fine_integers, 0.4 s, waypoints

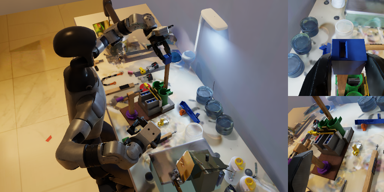R 166 -248 241, 66 69 -31, 53 -71 -46, 72. L 339 33 274, 17 -85 -50, -98 -19 -1, 29. Camera -43 -771 1028, 22 63 -75, 94 -33 0
16621,-24770,24100,-20631,-3143,-12025,7212,33903,3269,27362,17576,-14538,10303,2926

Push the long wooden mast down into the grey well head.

16626,-24796,24107,-20647,-3131,-12043,7178,33892,3252,26756,17558,-14566,10348,0
